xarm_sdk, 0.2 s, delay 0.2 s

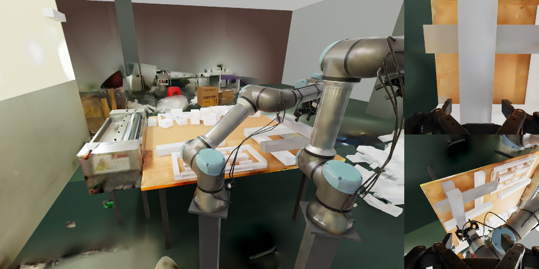R 393 -494 432, 50 61 -61, -35 79 51, 88. L 708 -279 176, 16 7 -98, -44 90 0, 88. Camera -648 123 597, 90 21 -39, 22 -98 -1
right.set_servo_cartesian([393.3, -493.9, 432.0, 140.3, 37.3, 177.2])
right.set_gripper_position(849)
left.set_servo_cartesian([708.0, -279.3, 176.2, -179.8, 10.0, -153.9])
left.set_gripper_position(850)

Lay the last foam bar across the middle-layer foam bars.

right.set_gripper_position(850)
left.set_servo_cartesian([708.2, -279.6, 177.7, -180.0, 9.9, -154.0])
